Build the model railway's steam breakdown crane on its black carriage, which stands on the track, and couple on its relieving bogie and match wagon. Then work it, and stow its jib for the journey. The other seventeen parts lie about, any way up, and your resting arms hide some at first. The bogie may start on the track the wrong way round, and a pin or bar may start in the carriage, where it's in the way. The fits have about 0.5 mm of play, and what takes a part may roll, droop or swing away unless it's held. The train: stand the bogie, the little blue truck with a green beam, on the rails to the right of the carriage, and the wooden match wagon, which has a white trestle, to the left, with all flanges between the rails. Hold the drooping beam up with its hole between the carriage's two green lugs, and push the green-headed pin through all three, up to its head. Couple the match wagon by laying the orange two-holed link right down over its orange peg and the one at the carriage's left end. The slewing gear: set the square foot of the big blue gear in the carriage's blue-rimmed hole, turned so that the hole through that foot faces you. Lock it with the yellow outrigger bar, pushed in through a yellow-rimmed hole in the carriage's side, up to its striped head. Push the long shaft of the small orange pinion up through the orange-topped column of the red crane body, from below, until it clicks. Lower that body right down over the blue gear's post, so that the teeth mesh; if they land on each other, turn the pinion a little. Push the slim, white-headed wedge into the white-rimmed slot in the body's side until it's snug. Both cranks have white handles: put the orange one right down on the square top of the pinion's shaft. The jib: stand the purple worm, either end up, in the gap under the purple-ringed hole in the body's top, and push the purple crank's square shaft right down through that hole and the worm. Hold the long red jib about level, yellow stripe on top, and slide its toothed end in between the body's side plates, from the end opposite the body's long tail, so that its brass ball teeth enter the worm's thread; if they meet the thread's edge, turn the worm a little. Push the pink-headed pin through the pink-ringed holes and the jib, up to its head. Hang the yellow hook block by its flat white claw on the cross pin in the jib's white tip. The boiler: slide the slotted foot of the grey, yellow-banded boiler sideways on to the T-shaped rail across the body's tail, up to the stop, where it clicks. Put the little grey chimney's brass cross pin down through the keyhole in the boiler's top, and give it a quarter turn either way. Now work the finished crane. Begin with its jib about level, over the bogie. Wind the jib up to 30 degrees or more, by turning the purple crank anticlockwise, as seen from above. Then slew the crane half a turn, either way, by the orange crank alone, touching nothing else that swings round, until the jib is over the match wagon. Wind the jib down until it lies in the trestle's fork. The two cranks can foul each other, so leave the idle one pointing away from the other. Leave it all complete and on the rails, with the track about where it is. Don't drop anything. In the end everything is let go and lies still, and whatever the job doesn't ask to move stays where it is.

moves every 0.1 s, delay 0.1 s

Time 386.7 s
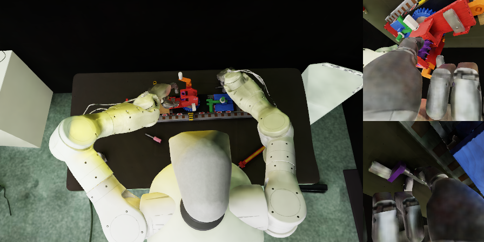C571 R547823403504600493507493400011e577734318 L488782372551586506486501599039e417693300

R500503500500500500489
hold
hold
hold
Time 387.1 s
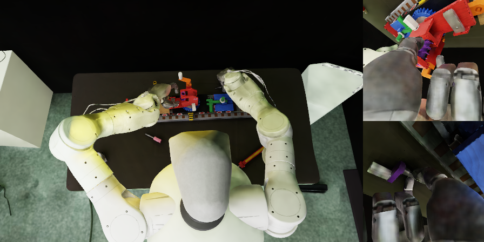C571 R547823403504600494507493400005e578733318 L488782372551586506486501599039e417693300

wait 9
R500490499
R500479499
R502484501
R502496501
hold
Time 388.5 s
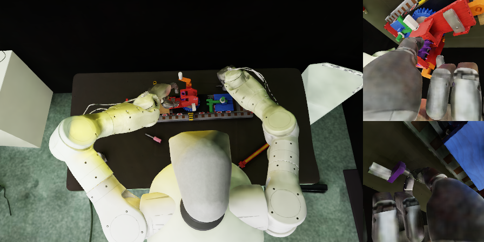C571 R547818403504600493507493400005e581730319 L488782372551586506486501599039e417693300

hold
hold
R498478499501495499498 L482488494499502499500
R496455498503490497498 L464476487499504497500
R499461500503492497498 L474480492498503498500
